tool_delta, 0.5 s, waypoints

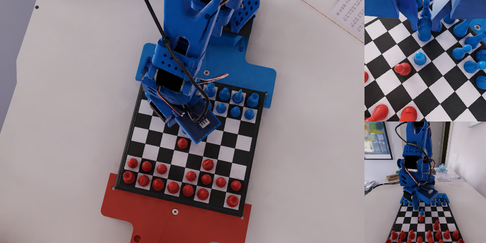R -16 672 178, 0 100 0, 79 0 62, 12. Camera 701, 0 97 23, 100 0 0

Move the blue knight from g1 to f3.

R501503482500500499515
